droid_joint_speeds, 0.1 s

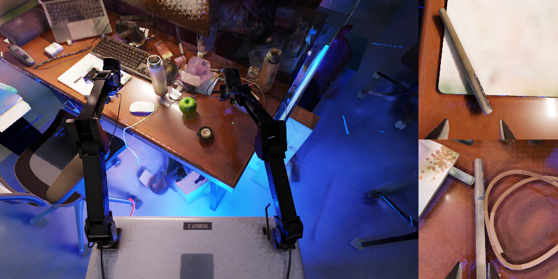R joints 17 147 132 -29 9 8, 642 -132 35, 70 6 -71, 10 -100 1, 21. L joints 3 140 131 -49 -25 -51, 588 407 72, 42 46 -78, 84 -52 14, 40. Camera -111 -26 872, 50 -2 -87, 0 -100 2

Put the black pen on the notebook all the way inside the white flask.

[-0.01, -0.04, -0.11, 0.05, 0.00, 0.00, 0.77, 0.09, 0.22, 0.16, 0.14, 0.11, -0.01, 0.55]
